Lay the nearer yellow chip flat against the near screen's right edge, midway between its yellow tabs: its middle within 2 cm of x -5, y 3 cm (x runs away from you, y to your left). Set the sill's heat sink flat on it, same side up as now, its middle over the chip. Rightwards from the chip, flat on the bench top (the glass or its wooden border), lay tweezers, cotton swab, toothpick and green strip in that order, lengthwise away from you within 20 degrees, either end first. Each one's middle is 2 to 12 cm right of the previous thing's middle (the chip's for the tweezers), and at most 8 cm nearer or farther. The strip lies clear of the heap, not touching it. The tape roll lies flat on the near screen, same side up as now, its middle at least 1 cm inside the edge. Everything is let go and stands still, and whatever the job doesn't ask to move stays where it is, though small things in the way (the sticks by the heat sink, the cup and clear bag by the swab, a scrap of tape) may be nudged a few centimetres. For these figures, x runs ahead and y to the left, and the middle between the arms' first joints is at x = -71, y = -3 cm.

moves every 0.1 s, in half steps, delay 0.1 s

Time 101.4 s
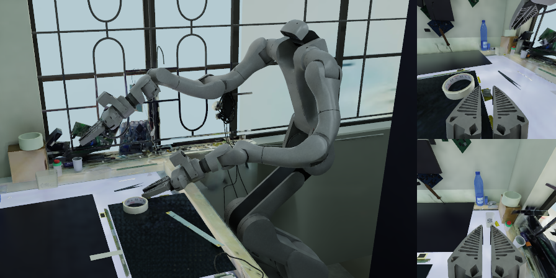C521 R369664670424560473467500594021e506624728 L434705639410544497497500600033e588645609

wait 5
L506474500
L513446500
L547432500
L580432503
L598440505
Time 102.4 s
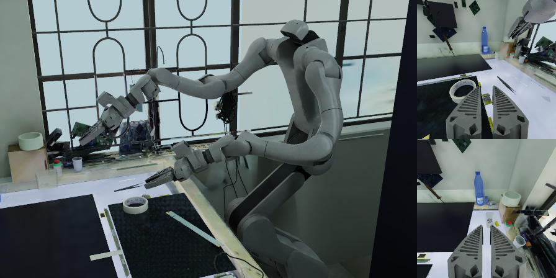C521 R369664670424560473467500594021e506624728 L439693639410543497496499600033e593643605

L602444507
L566474507e557488491
L529502508e524504504
L508508507
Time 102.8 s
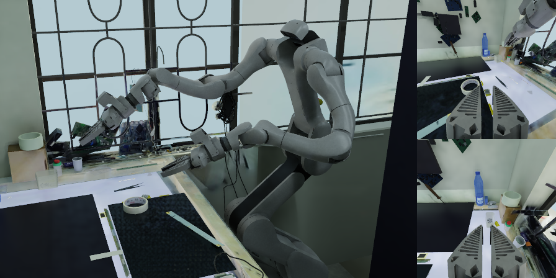C521 R369664670424560473467500594021e506624728 L453683639410543497496500600033e605639601

L501500503
L501500503
hold
hold
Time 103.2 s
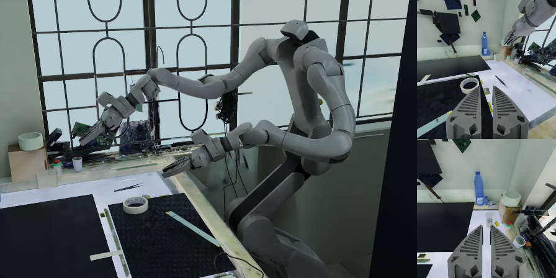C521 R369664670424560473467500594021e506624728 L454684639410544497497500600033e606639602

hold
hold
hold
hold
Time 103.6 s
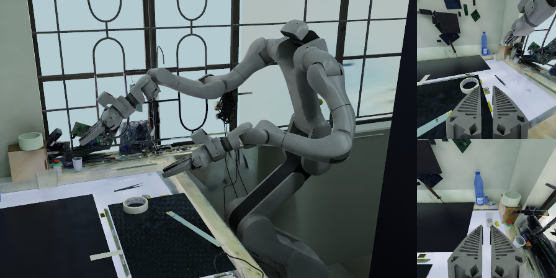C521 R369664670424560473467500594021e506624728 L454684640410544497497500600033e606639602

hold
hold
hold
hold
